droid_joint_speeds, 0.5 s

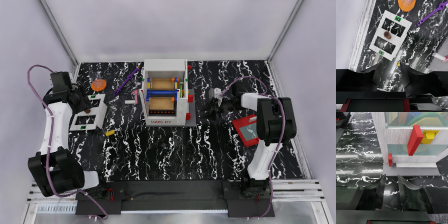R joints 1 110 61 -26 -73 -76, 341 -141 77, 5 96 -29, 100 -4 2, 34. L joints 14 76 66 -44 -2 -8, 310 394 180, 56 18 -81, 39 -92 6, 52. Camera -183 11 959, 52 1 -86, 0 -100 -1

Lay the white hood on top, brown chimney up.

[0.01, 0.00, -0.02, 0.06, 0.00, 0.05, 0.60, -0.02, 0.08, -0.28, 0.50, -0.18, -0.26, 0.40]
